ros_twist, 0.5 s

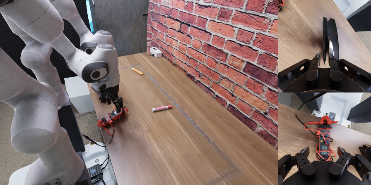R 278 -63 99, 0 0 -100, -27 96 0, 77. L 335 180 76, 0 0 -100, -73 69 0, 21. Camera 120 -705 688, 34 72 -61, 90 -43 0

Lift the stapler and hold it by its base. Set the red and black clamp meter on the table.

right_twist: {linear: {x: -0.003, y: 0.001, z: -0.054}, angular: {x: 0.01, y: 0.01, z: -0.02}}
right_gripper: {position: 0.077}
left_twist: {linear: {x: 0.000, y: 0.001, z: -0.040}, angular: {x: 0.00, y: 0.00, z: 0.00}}
left_gripper: {position: 0.021}
